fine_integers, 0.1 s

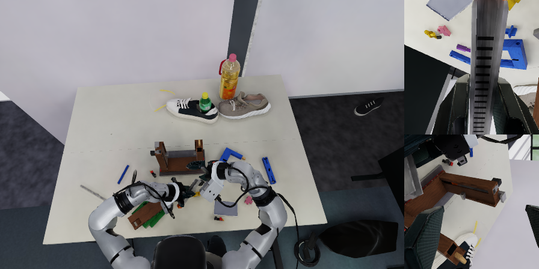R 292 -35 298, 24 75 -62, 27 56 78, 68. L 263 -18 157, 15 -68 -72, 83 48 -28, 16. Camera 36 -40 1035, 47 -3 -88, -5 -100 1
29204,-3515,29781,5391,26885,13198,6811,26309,-1758,15654,11468,22686,-7988,1601

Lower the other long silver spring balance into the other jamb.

28421,-5335,29018,3448,26625,11695,6924,26691,-2122,18143,10077,22126,-9377,0
